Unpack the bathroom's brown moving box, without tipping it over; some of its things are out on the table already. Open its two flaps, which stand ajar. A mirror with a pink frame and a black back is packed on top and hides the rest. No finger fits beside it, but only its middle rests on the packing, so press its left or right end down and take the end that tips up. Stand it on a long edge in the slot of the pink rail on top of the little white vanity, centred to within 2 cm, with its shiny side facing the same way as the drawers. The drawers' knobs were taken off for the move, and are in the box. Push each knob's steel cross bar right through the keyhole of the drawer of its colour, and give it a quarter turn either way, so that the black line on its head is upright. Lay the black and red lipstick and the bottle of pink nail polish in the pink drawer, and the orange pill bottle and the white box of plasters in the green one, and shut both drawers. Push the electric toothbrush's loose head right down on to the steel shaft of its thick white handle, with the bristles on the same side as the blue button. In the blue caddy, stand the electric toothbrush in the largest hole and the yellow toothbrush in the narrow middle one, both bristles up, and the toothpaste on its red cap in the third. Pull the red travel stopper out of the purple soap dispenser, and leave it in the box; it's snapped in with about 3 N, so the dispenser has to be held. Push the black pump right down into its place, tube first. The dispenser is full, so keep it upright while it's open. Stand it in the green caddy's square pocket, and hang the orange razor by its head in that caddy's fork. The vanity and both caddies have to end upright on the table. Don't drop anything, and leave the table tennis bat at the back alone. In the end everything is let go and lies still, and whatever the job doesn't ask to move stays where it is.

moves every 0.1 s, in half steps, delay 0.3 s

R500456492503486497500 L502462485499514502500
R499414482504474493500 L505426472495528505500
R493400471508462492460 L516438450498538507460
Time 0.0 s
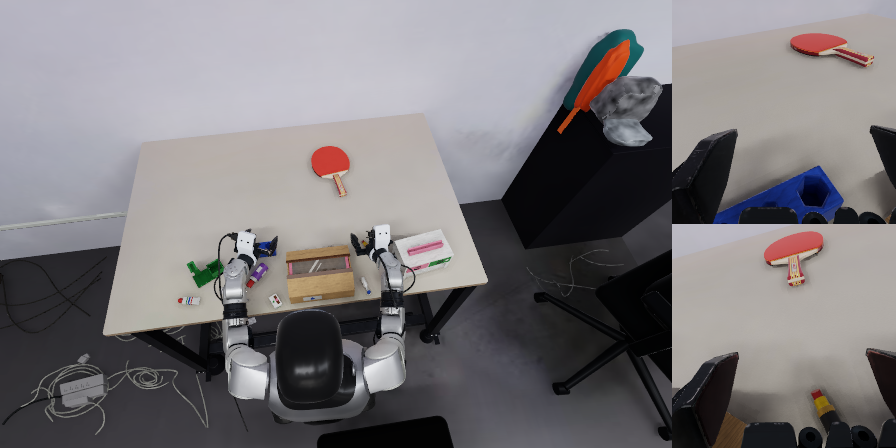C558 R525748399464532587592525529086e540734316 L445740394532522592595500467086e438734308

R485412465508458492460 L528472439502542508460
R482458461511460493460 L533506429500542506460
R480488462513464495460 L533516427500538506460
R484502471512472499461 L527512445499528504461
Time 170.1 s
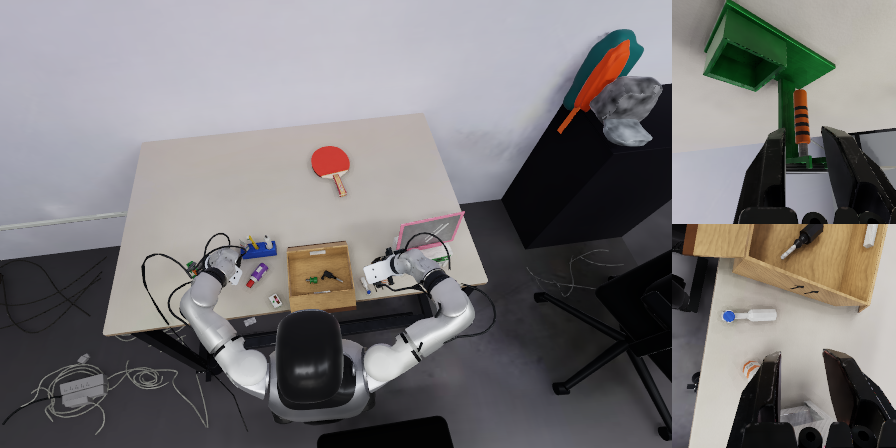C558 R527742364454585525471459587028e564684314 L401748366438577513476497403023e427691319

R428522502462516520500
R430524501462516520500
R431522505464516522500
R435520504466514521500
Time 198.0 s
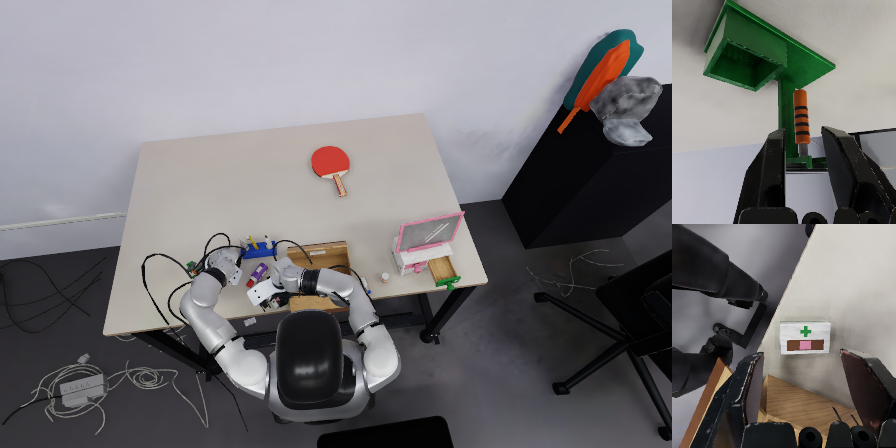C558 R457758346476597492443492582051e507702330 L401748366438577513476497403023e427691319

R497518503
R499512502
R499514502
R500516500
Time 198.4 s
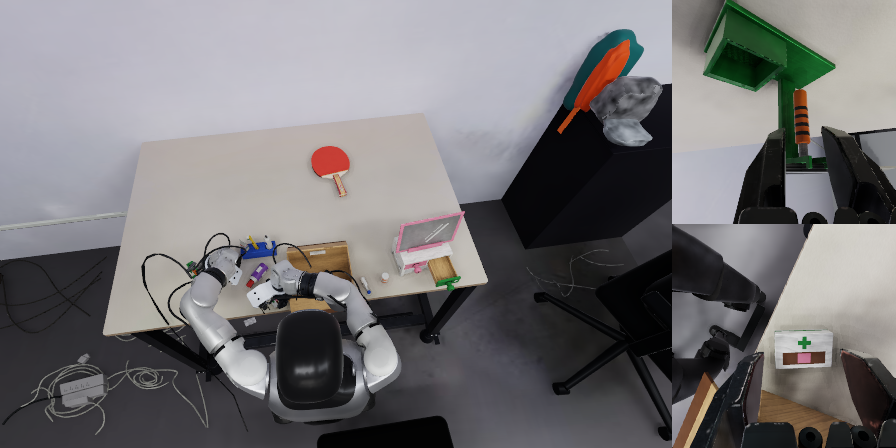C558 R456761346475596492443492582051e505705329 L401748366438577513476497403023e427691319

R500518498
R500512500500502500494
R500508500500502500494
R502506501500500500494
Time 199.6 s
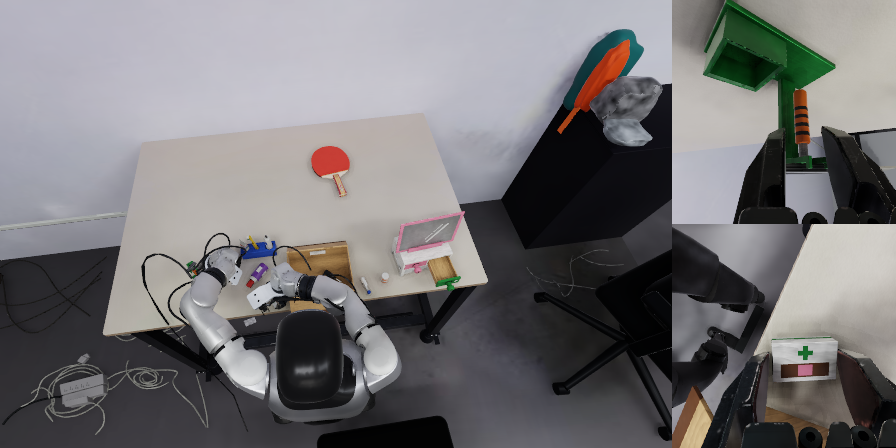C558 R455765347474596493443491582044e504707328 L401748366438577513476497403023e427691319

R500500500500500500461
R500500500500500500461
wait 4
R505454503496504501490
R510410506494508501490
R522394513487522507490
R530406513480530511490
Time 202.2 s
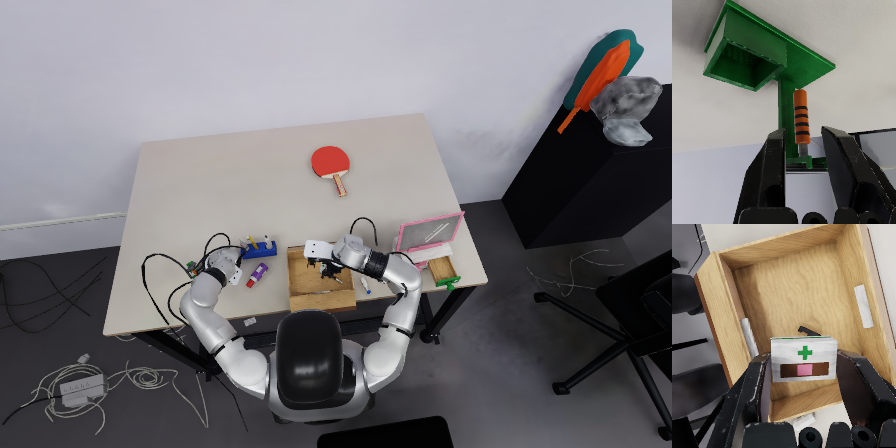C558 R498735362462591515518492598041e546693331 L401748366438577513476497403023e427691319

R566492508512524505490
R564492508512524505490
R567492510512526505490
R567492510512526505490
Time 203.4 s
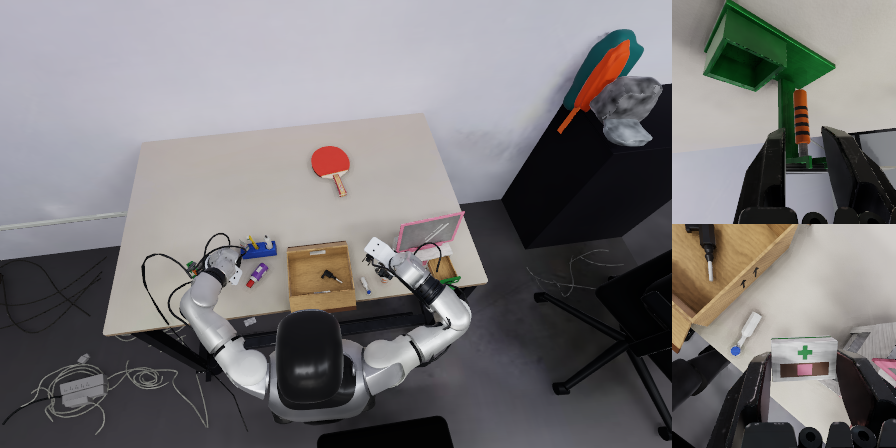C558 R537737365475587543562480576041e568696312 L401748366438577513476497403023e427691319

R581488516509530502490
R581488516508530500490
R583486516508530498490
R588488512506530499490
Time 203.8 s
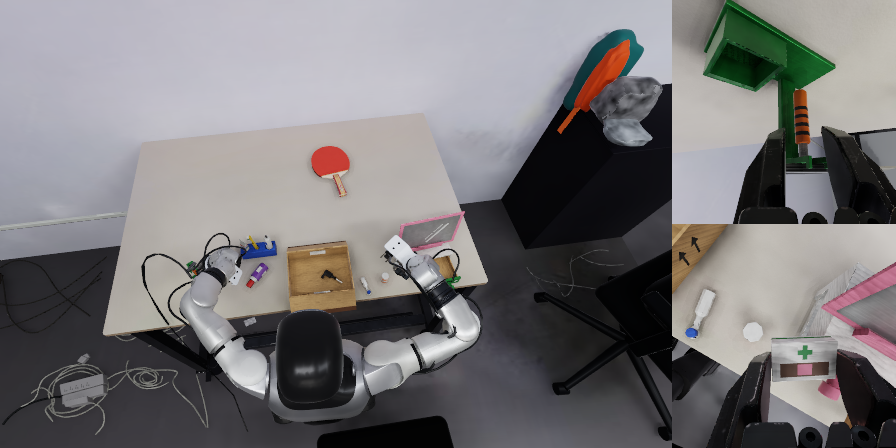C558 R551737366483585550574477564041e571695306 L401748366438577513476497403023e427691319

R592490513505532497490
R587492511505530495490
R576492507503526495490
R562494507503520497490
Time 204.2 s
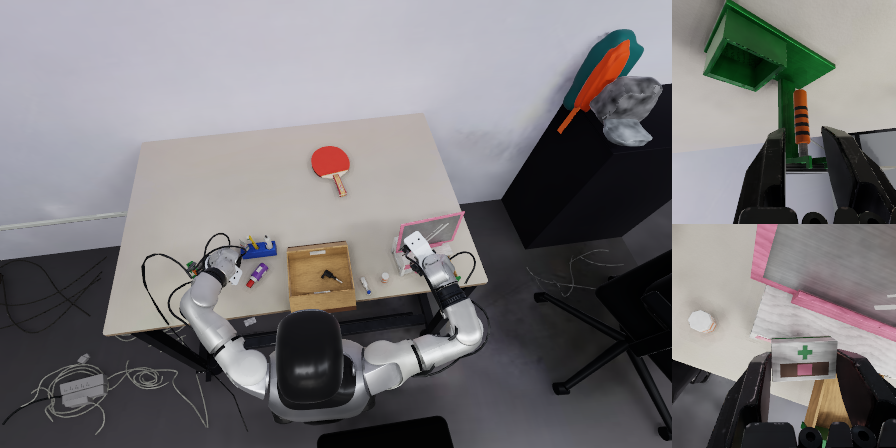C558 R567736369494584554585475547041e571694304 L401748366438577513476497403023e427691319

R538494505501512498490
R528502503502510500490
R524508504502508500490
R526510504504508499490
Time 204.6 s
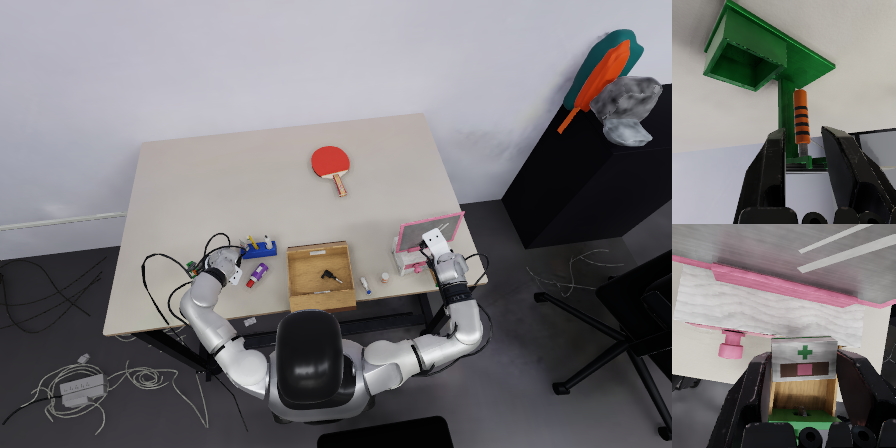C558 R577736370503583555589473536041e571694304 L401748366438577513476497403023e427691319

R521508503503506497490
R519506503501506498490
R516506504502506500490
R519506501502506500490
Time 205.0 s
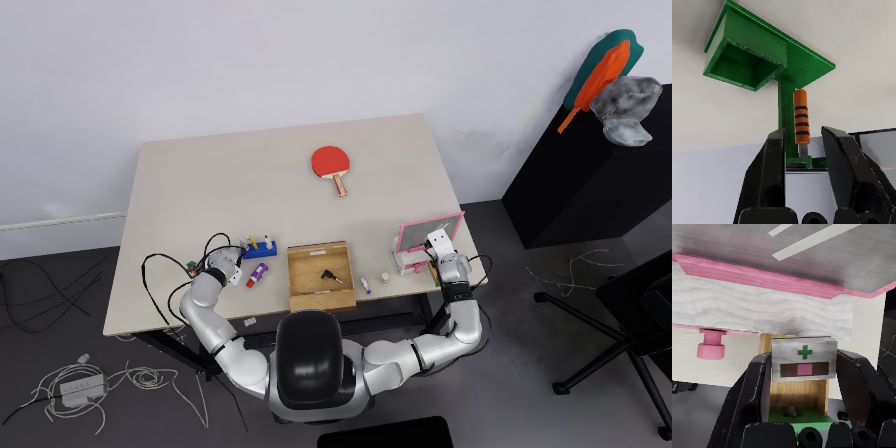C558 R580738370505583555591473532041e571695304 L401748366438577513476497403023e427691319

R519506501504506499490
R513502503
R507498502
R502494501
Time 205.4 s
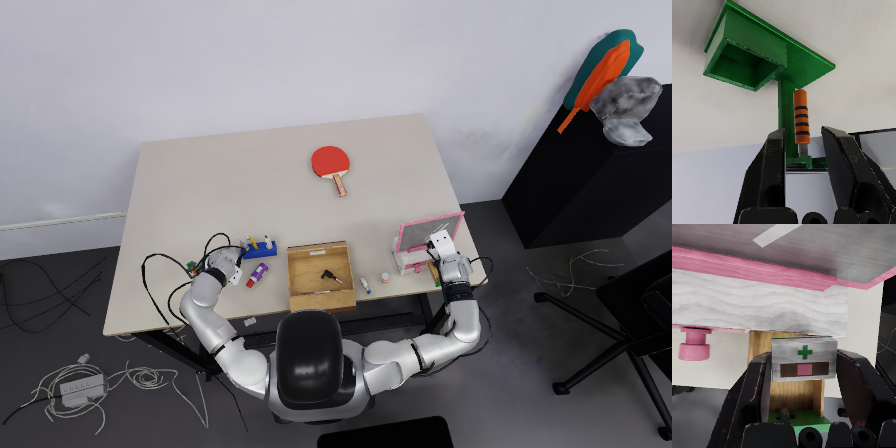C558 R583740370507583555592472529041e571696305 L401748366438577513476497403023e427691319

R502494501
R502494501
R502494501
R502496501
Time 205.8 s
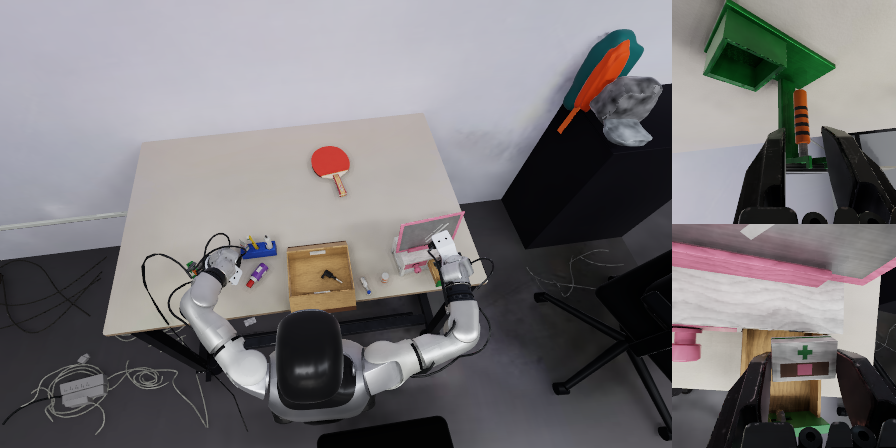C558 R584741371508583555592472528041e571697305 L401748366438577513476497403023e427691319

R502496500
hold
hold
hold
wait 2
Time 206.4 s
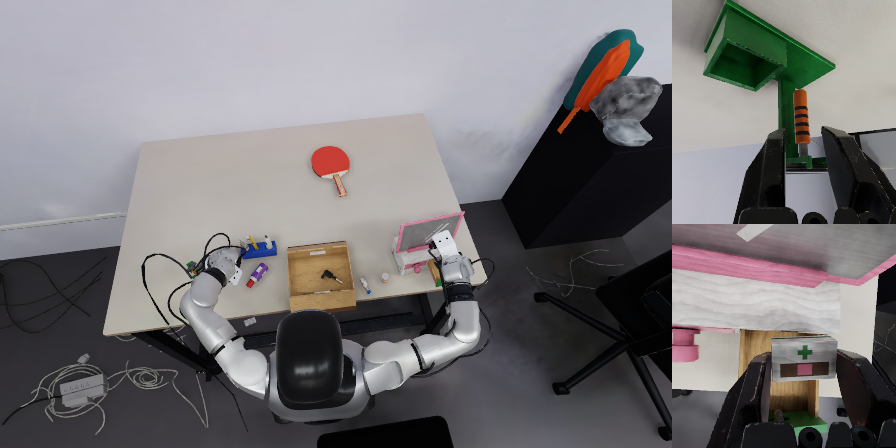C558 R584741371508582556592472528041e571697305 L401748366438577513476497403023e427691319

R500512500
R500520500
R499524502
R495516505
R497514503
R499516502
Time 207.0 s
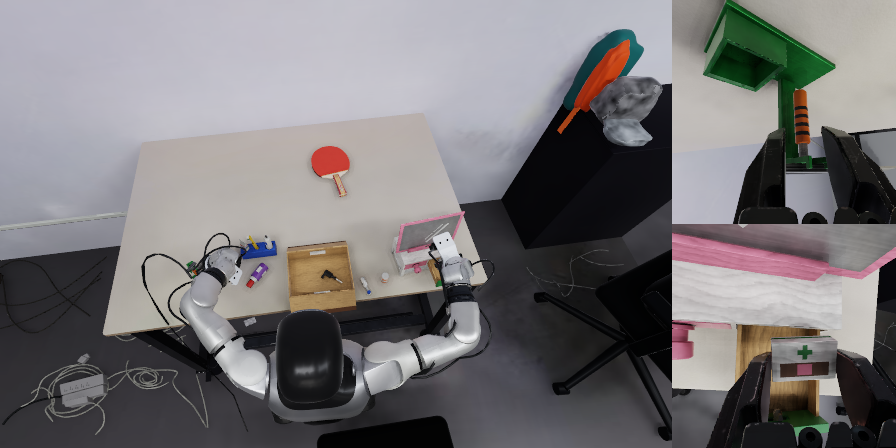C558 R585743370509583556592471527041e571697304 L401748366438577513476497403023e427691319

R496518501
R497518503
R497518503
R497512503
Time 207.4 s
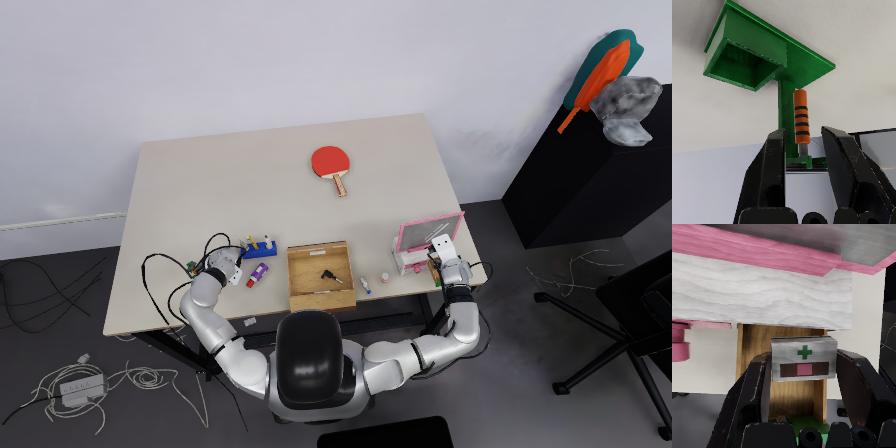C558 R585746370509582556592471528041e571698304 L401748366438577513476497403023e427691319

R498506500
R498504500
R498504500
hold
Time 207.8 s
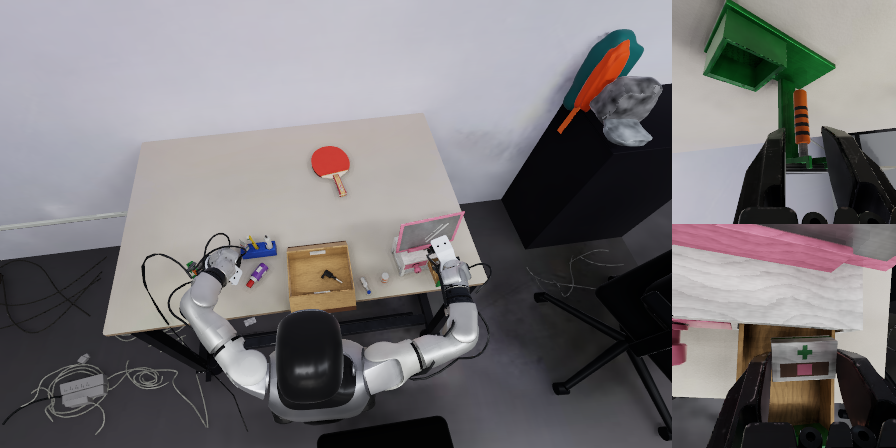C558 R585747371509582556592471528041e571699305 L401748366438577513476497403023e427691319

R498504500
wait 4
R500500500500500498514
R500500500500500498508
R498500500500500498505
R498500499
hold
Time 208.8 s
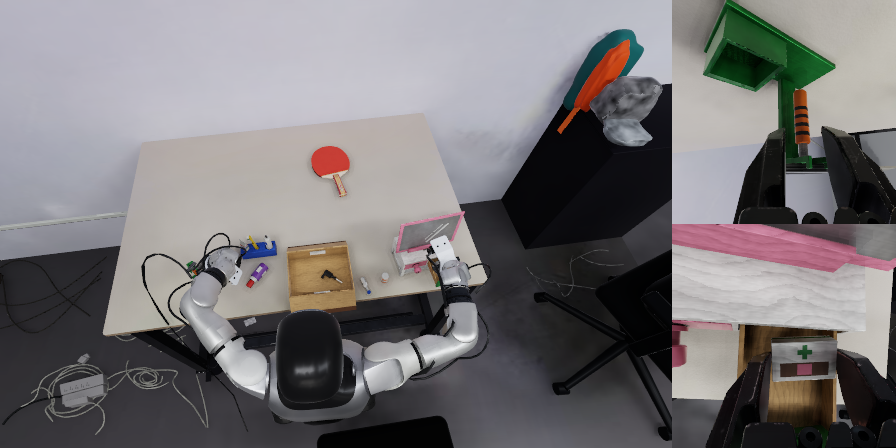C558 R585748371509582556592471527049e571700305 L401748366438577513476497403023e427691319

hold
R497474488
R494448475
R469440469502494500491
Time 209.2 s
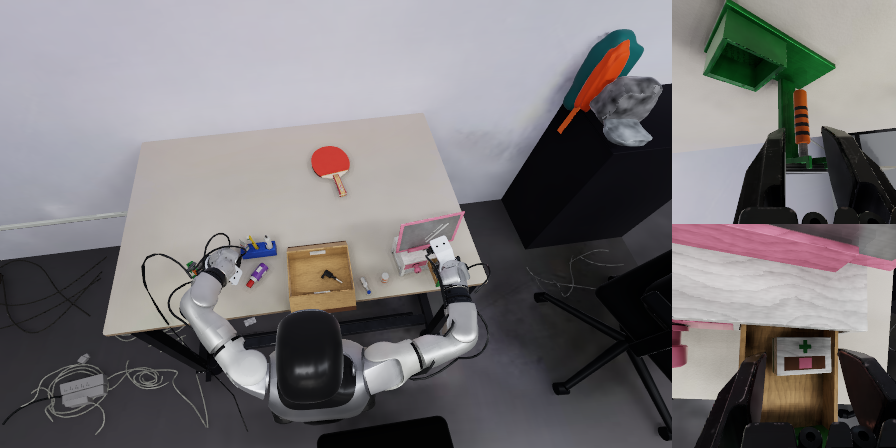C558 R584748371509582556592471528048e571699304 L401748366438577513476497403023e427691319

R444450469503488497491
R440466476503486497495
R430490485503482497500
R425510490505480497500
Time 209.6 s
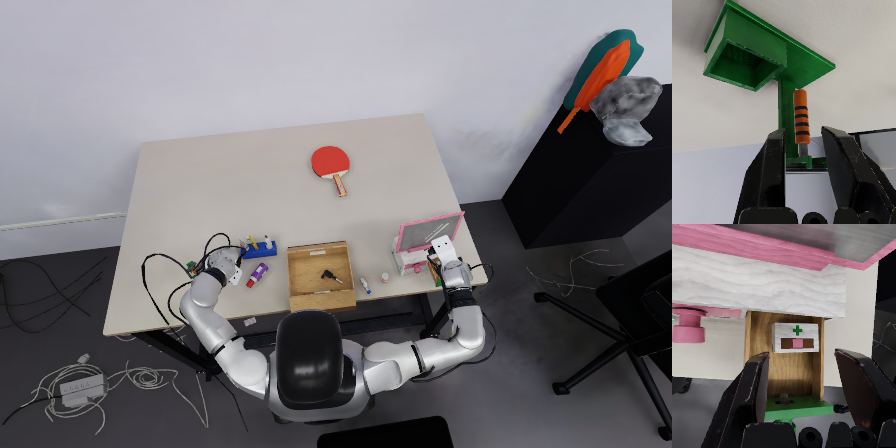C558 R581739366510582557590469529040e573694300 L401748366438577513476497403023e427691319

R417518492505478495500
R444508498505486497500
R444514498499490504500
R437522496495494512500
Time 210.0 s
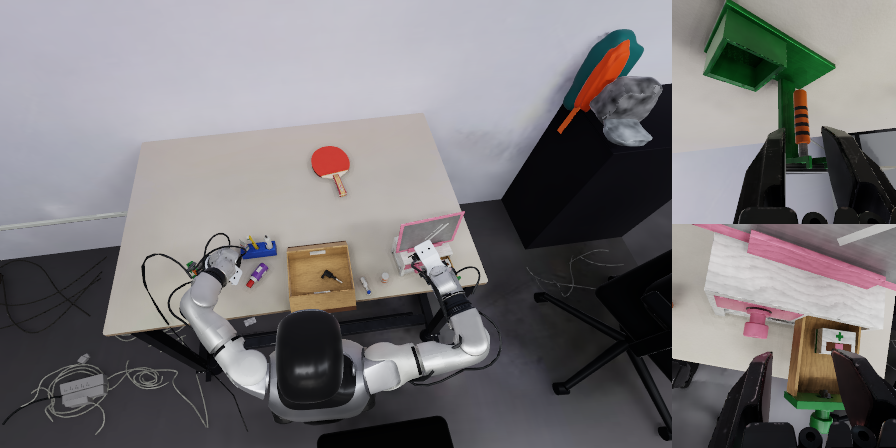C558 R571739363506581558586466537040e573692297 L401748366438577513476497403023e427691319

R426528492492492517500
R450516492495496512500
R457516494491500515500
R458516496490502519500
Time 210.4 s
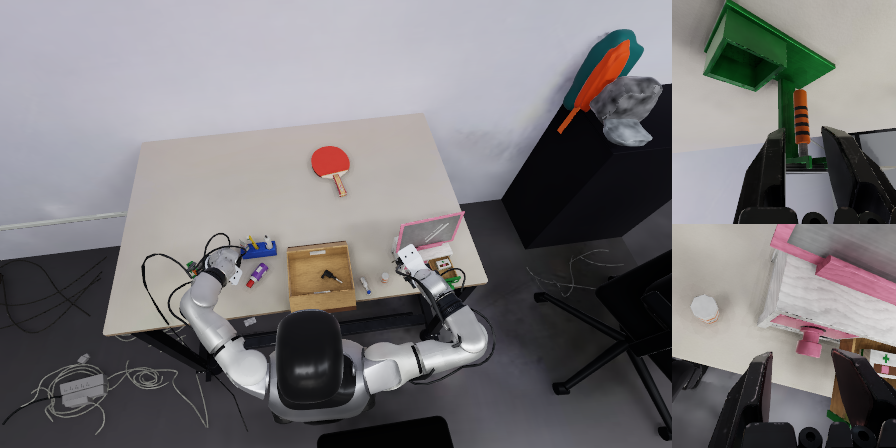C558 R559743363499582558585470543040e573694299 L401748366438577513476497403023e427691319

R458518496489504519500
R472512497491504515500
R475510498491504515500
R479510499491504515500
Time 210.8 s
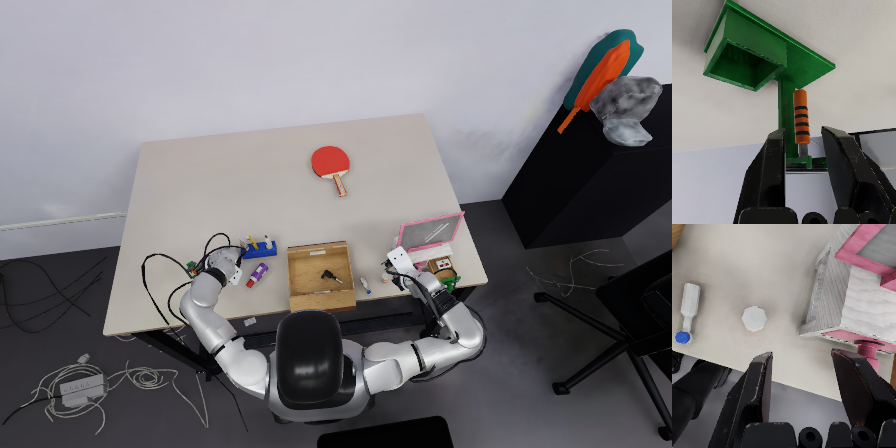C558 R551747361491584553587480546040e572697302 L401748366438577513476497403023e427691319

R481508499493504514500
R483508498493504512500
R483508498493504512500e496518509
R482508501493504512500
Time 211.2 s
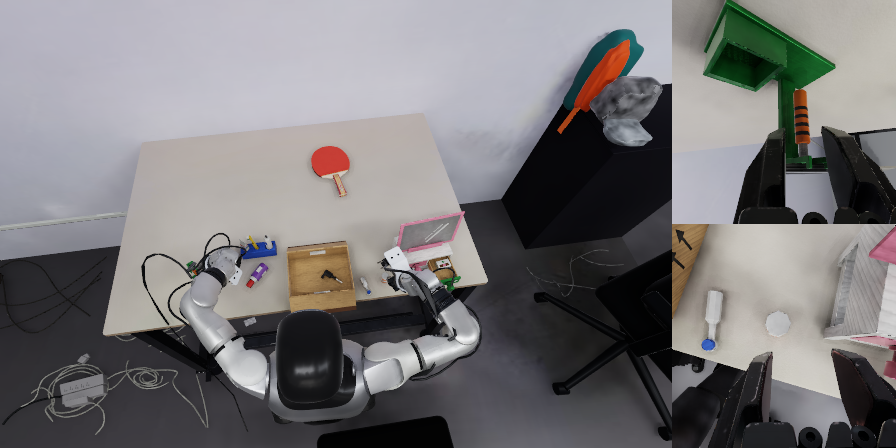C558 R546749360485586548589491544040e571700305 L401748366438577513476497403023e427691319

R486502502496504509500
R492498502499502504500
R494498501
R496498501
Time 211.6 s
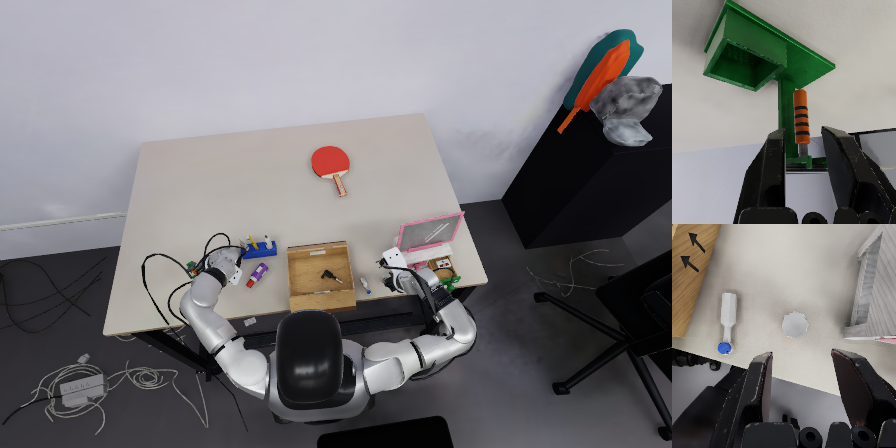C558 R544751360481587545590498543040e571702306 L401748366438577513476497403023e427691319

R496498501
R496498501
R496498501
hold
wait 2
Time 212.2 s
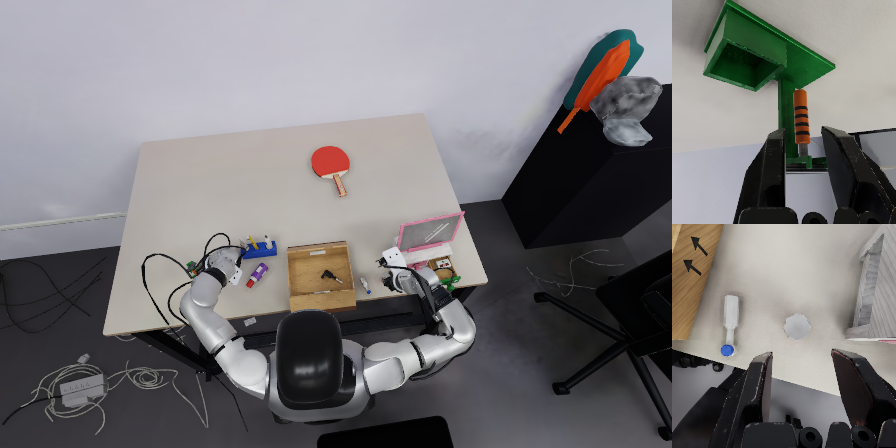C558 R543751360480587545591499542040e570702306 L401748366438577513476497403023e427691319

hold
R496516509
R492528517
R497534521
R503528518500502498500
R504522515
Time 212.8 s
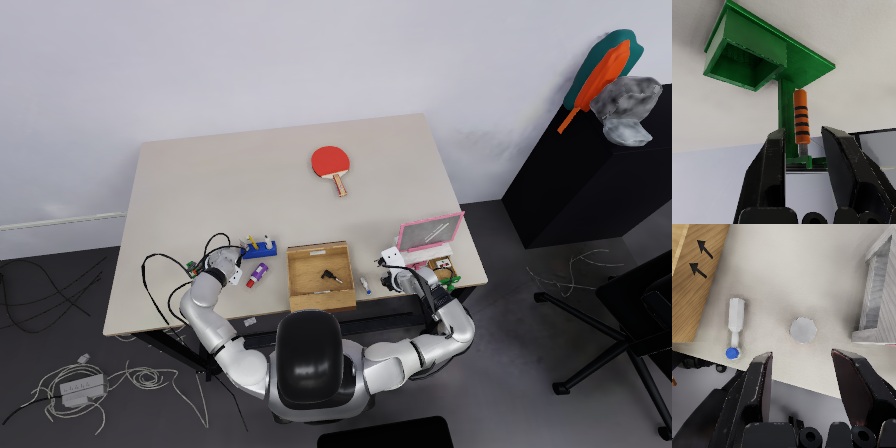C558 R541753361478587545590501543040e570704307 L401748366438577513476497403023e427691319

R501518512
R501516512
R502510508
R502510508
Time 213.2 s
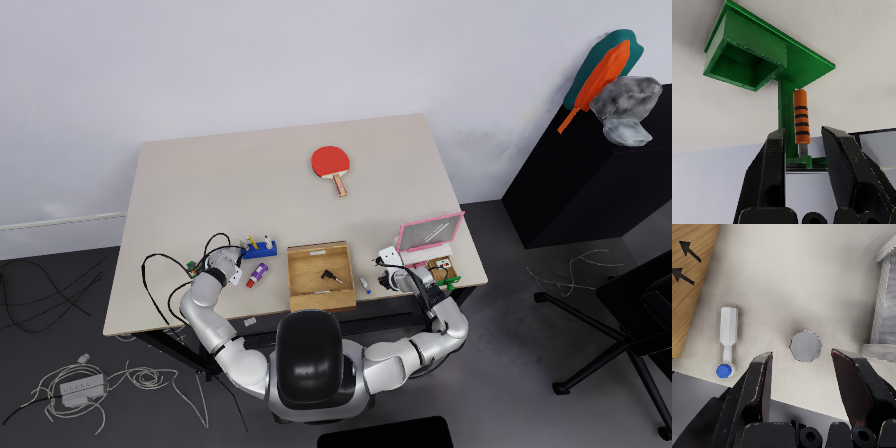C558 R541757364478587544591501542040e568707309 L401748366438577513476497403023e427691319

R501510510
R501512510
R502508508501500498490
R503504503501500498490
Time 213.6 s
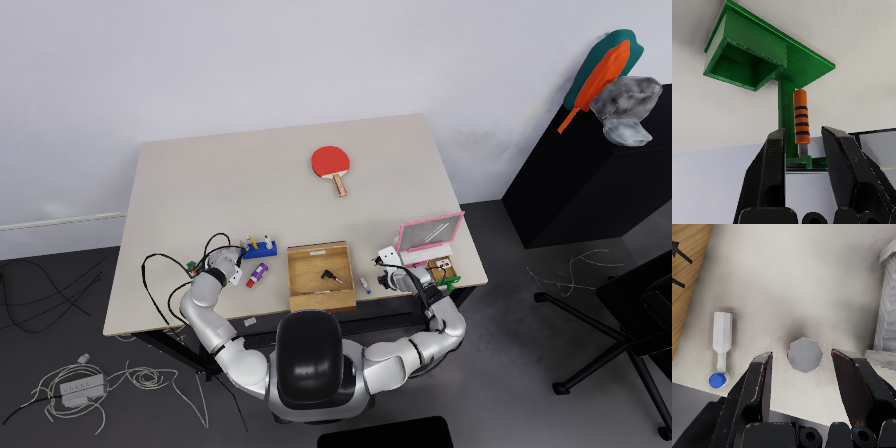C558 R540759365478587544591501542040e567708310 L401748366438577513476497403023e427691319

R502500501501498498494
hold
hold
hold
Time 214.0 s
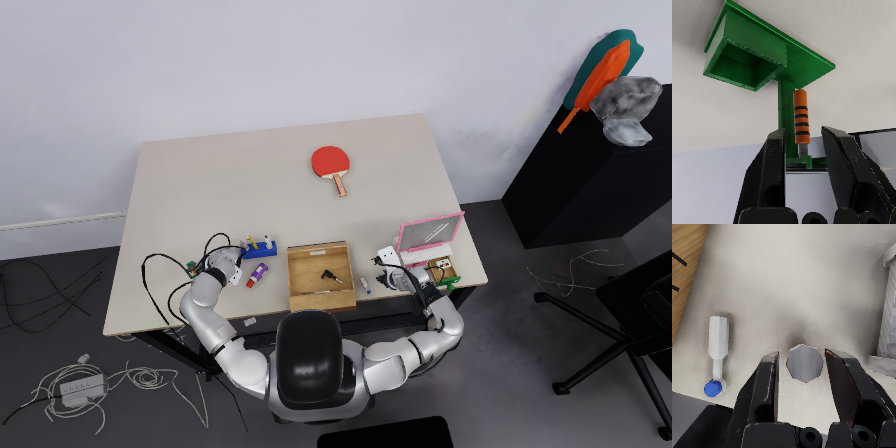C558 R540760366479587545591501541030e567709311 L401748366438577513476497403023e427691319

R500500502502500500471
R500498502502500500471
R500498502500500500479
R500500500500500500479
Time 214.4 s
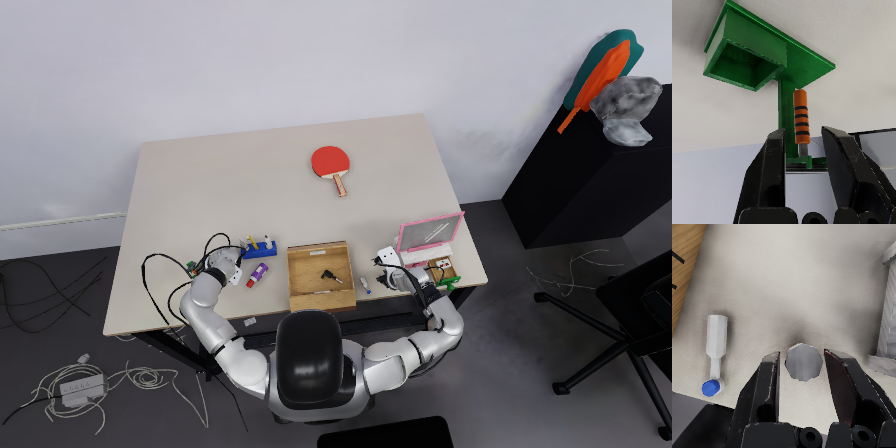C558 R541761365479587544591501542026e567709311 L401748366438577513476497403023e427691319

R502500500500500500479
hold
hold
hold
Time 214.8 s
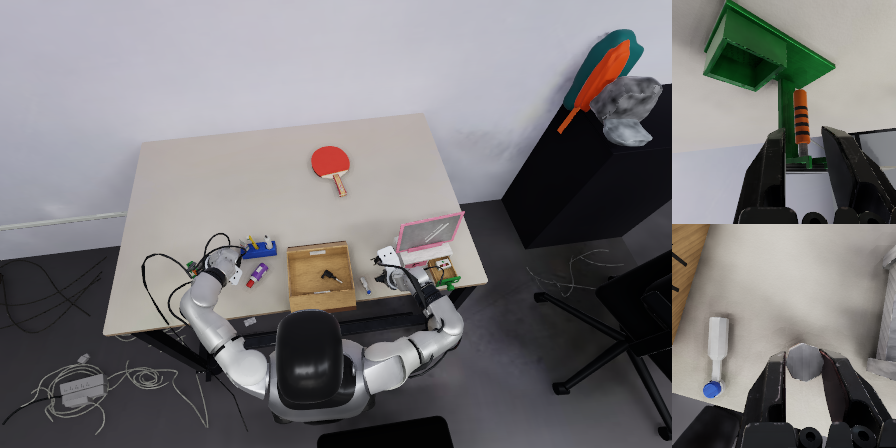C558 R540760366479587545591501542022e567709311 L401748366438577513476497403023e427691319

hold
R505458497499496496490
R509416494499492490490
R514414484497482482490
R518440475494476475490
R528458472492472467490
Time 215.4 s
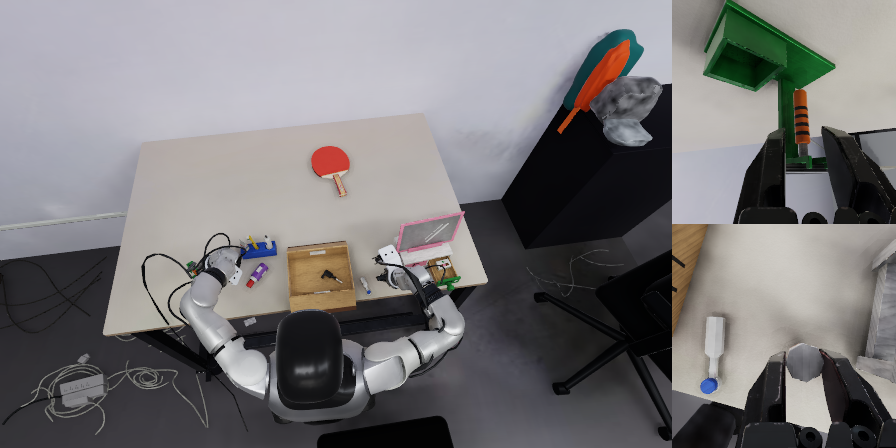C558 R542756366481587546590498543022e567707311 L401748366438577513476497403023e427691319

R535464475492472463490
R540470477492474463490
R543474481491474463490
R545480484488474462490
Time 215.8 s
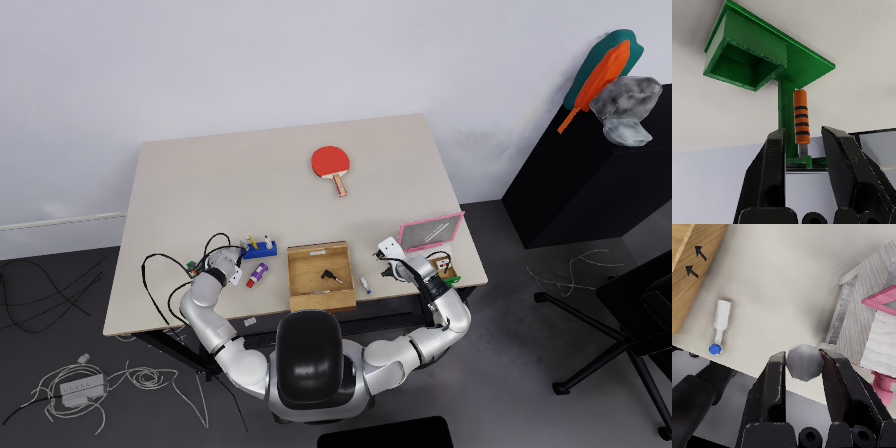C558 R546741363488590542580484558022e568697312 L401748366438577513476497403023e427691319

R551484489486476462490
R554492492484476463490
R554496494482476463490
R555502498482476461490
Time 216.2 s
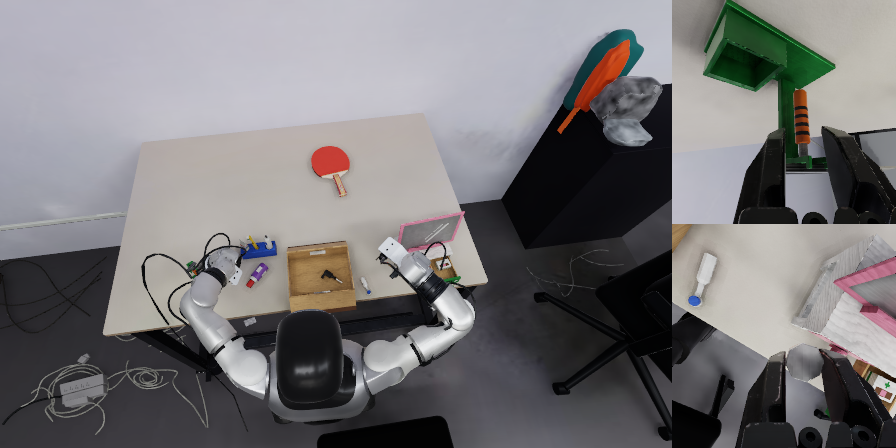C558 R551736361499593538567473569022e568691311 L401748366438577513476497403023e427691319

R556502500480476462490
R559502503480478462490
R558502508480478464490
R556504510480476464490
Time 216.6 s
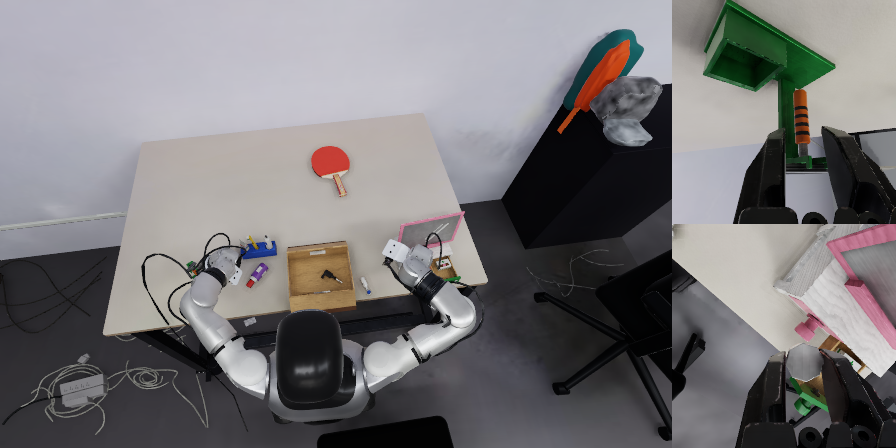C558 R559734361513595530548468582022e567687311 L401748366438577513476497403023e427691319

R556502510480476464490
R556502510480476464490
R555500513480478464490
R553500513480478464490
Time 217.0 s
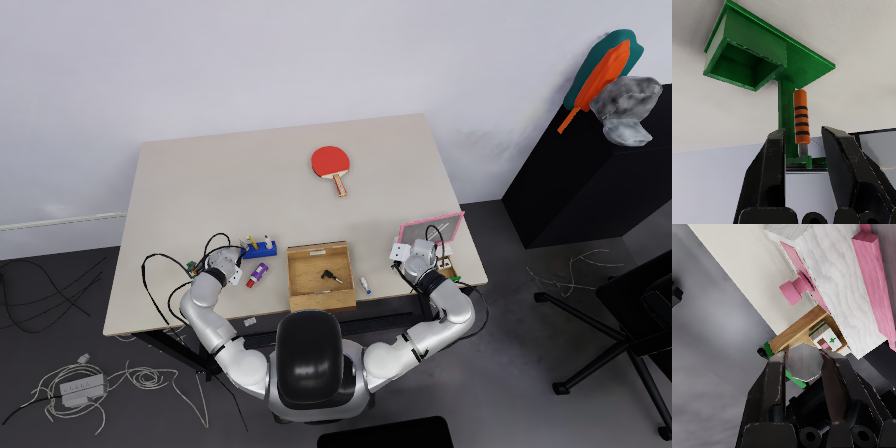C558 R570734362530593520527471592022e566685312 L401748366438577513476497403023e427691319

R549500512483480467490
R540498510487484474490
R527506508492490484490
R518512506495494487490
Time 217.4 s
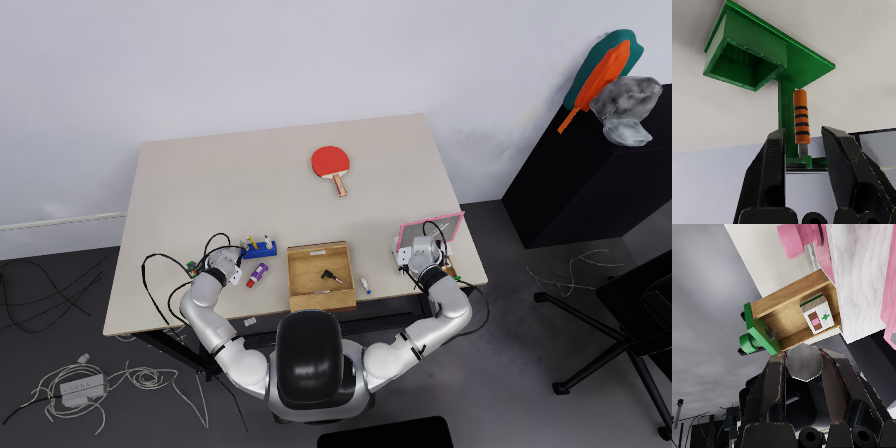C558 R579735363546588515508479597022e565686313 L401748366438577513476497403023e427691319

R514514507498496490490
R512512507498496490490
R512512507498496490490
R512512507498496490490
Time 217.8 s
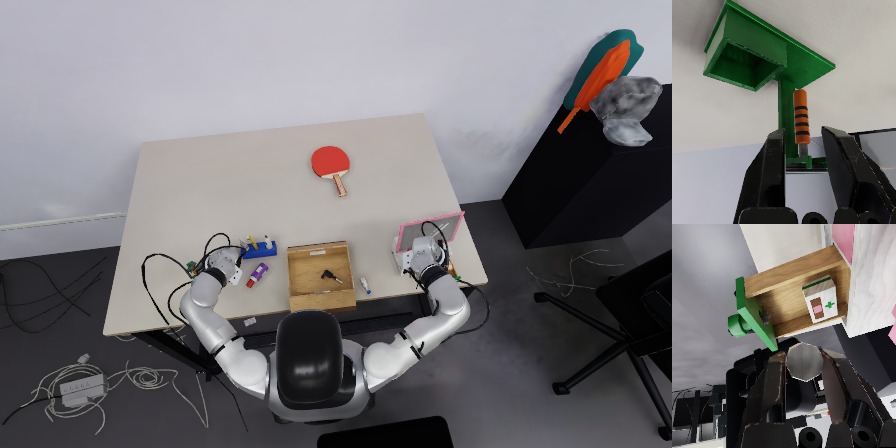C558 R582737364552585513502484599022e565686315 L401748366438577513476497403023e427691319

R512510507498496492490
R510504506499498494490
R506500507
R503498505
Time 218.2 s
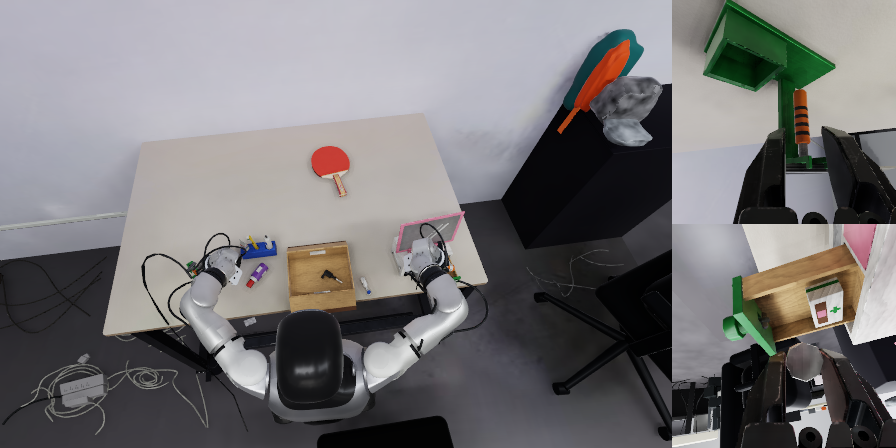C558 R584739364554583513499486599022e564687316 L401748366438577513476497403023e427691319

R503498505
R503498503
R503498503
R503498503
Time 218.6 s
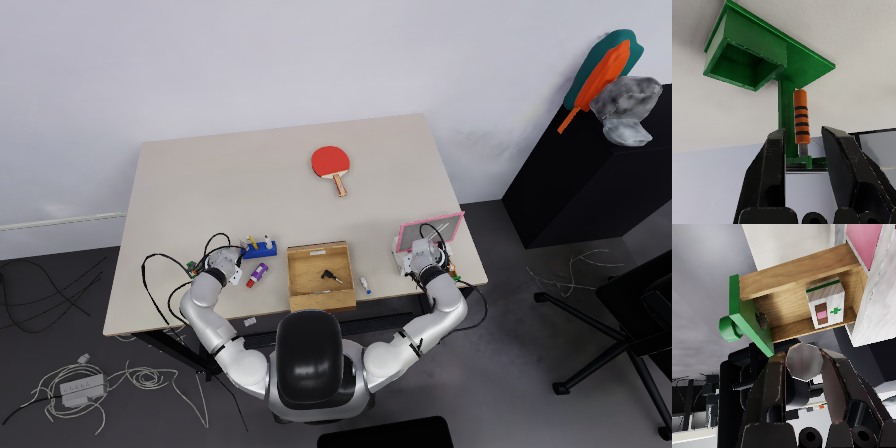C558 R584740364555583512498486599022e564688316 L401748366438577513476497403023e427691319

hold
hold
hold
hold
